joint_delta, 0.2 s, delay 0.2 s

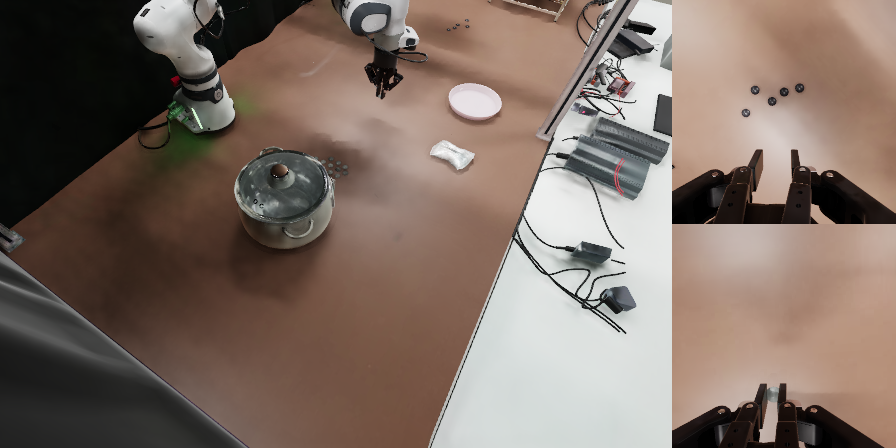R joints 6 26 30 -122 -22 143 -37, 455 -183 75, 0 -1 -100, 100 -5 0, 15. L joints 3 -8 -6 -146 -1 137 43, 444 516 179, 0 0 -100, -69 -72 0, 31. Camera 857 -1143 855, -28 47 -84, 85 52 0

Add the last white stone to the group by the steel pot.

R338332531284618582295485 L500500500500500500500499
